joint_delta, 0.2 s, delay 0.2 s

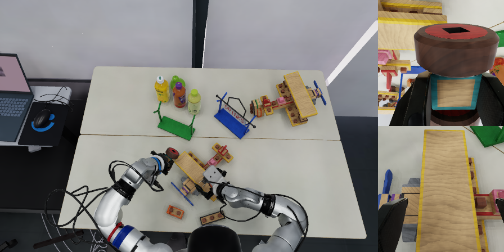R joints -60 -47 59 -25 83 34 -32, 290 10 113, 57 57 -60, 71 -70 0, 81. L joints -85 75 -62 -2 94 -61 7, 343 143 155, 46 -35 -81, 63 78 2, 31. Camera 41 49 1048, 44 2 -90, 2 -100 -2

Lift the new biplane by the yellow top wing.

R505551524567446480532501 L500500500500500500500485
